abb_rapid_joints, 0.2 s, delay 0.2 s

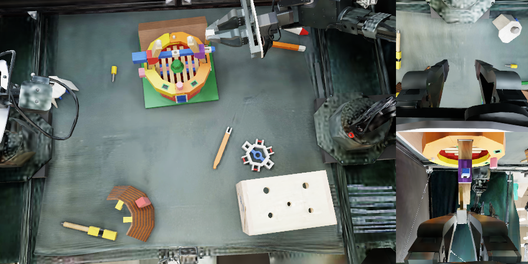R joints -52 -3 41 102 56 52, 198 -81 226, -9 97 -23, -100 -9 0, 13. L joints -1 -38 25 0 103 -2, 4 326 273, 1 0 -100, 100 1 1, 37. Camera -191 -26 901, 23 -2 -97, -5 -100 0
T_ROB_R: MoveAbsJ [-52.3,-2.9,41.5,101.8,56.2,51.6], vmax, fine, tool0;
T_ROB_R: g_MoveTo 13.0;
T_ROB_L: MoveAbsJ [-0.6,-38.3,25.4,0.3,102.7,-1.6], vmax, fine, tool0;
T_ROB_L: g_MoveTo 36.6;

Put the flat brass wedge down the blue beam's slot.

T_ROB_R: MoveAbsJ [-52.1,-3.0,42.0,101.6,56.6,51.6], vmax, fine, tool0;
T_ROB_R: g_MoveTo 0.0;
T_ROB_L: g_MoveTo 37.9;
